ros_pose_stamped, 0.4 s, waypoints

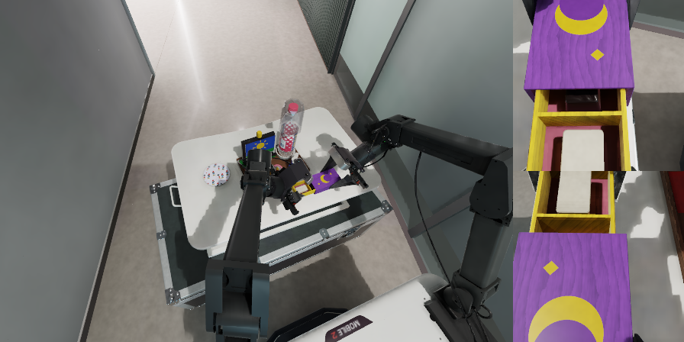R 413 -141 104, 0 76 -64, 100 -1 -1, 53. L 413 -34 102, -1 -78 -63, -100 1 1, 44. Camera 142 209 709, 52 -20 -83, -37 -93 0
right_pose: {position: {x: 0.4133, y: -0.1408, z: 0.1039}, orientation: {x: -0.644, y: -0.638, z: -0.297, w: 0.299}}
right_gripper: {position: 0.0532}
left_pose: {position: {x: 0.4132, y: -0.0339, z: 0.1017}, orientation: {x: 0.638, y: -0.639, z: 0.300, w: 0.307}}
left_gripper: {position: 0.0435}

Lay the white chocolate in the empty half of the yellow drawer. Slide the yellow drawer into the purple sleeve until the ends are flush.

right_pose: {position: {x: 0.4130, y: -0.1407, z: 0.1039}, orientation: {x: -0.644, y: -0.638, z: -0.298, w: 0.299}}
right_gripper: {position: 0.0125}
left_pose: {position: {x: 0.4138, y: -0.0341, z: 0.1025}, orientation: {x: 0.640, y: -0.640, z: 0.297, w: 0.306}}
left_gripper: {position: 0.0542}
